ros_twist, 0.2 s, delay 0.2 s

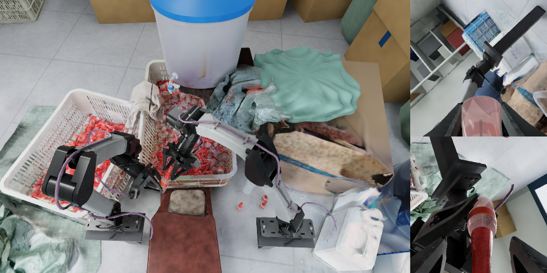R 144 115 542, -65 47 -60, -73 -59 34, 53. L 98 145 503, -46 -81 -36, 68 -6 -73, 29. Camera -164 -1 1324, 50 0 -86, 3 -100 2

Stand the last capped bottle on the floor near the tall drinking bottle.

right_twist: {linear: {x: -0.020, y: 0.009, z: -0.029}, angular: {x: 0.10, y: -0.51, z: 0.39}}
right_gripper: {position: 0.054}
left_twist: {linear: {x: -0.002, y: 0.000, z: 0.000}, angular: {x: 0.01, y: -0.02, z: -0.01}}
left_gripper: {position: 0.000}
